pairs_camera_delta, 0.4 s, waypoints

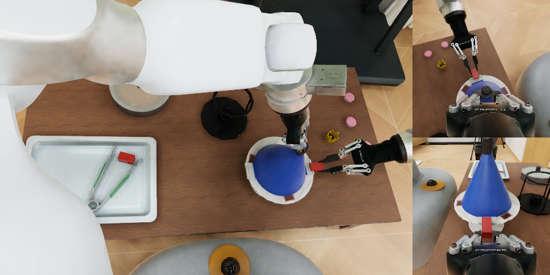R 291 75 873, -92 26 30, -13 -91 39, 20. L 204 22 726, 34 49 80, -23 87 -43, 21. Camera 1068, 18 -41 -90

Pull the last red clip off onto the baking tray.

R: position x=+16 y=-1 z=+3 rotation rx=+0.1 ry=+0.1 rz=-0.1 grip=-9 | L: position x=-2 y=+1 z=+2 rotation rx=+0.1 ry=-0.4 rz=+0.2 grip=-21
